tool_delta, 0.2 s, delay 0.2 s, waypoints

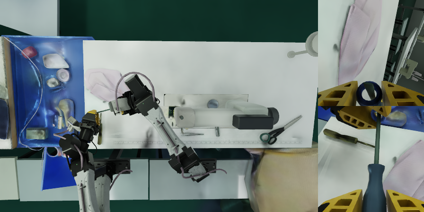R -149 902 -118, -70 65 -30, -32 10 94, 24. L -266 904 -149, 24 54 81, -4 -83 56, 23. Camera 1010, 3 99 -13, 100 -3 0

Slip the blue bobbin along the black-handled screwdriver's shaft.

R500500500500501501476 L491502506499502498490
